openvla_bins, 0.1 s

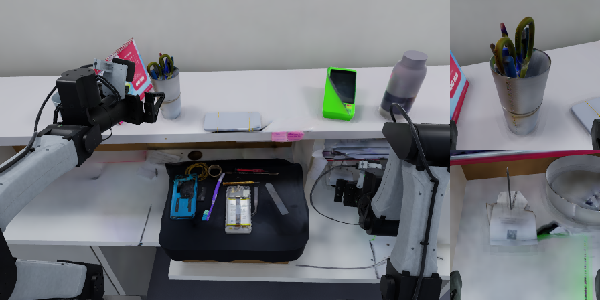R 394 106 947, 18 -24 95, 98 8 -17, 97. L -195 -133 749, 38 -48 79, 92 23 -31, 98. Camera 872, -3 -74 -67

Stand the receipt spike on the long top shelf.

127 132 139 129 127 127 255 128 128 128 128 128 128 255
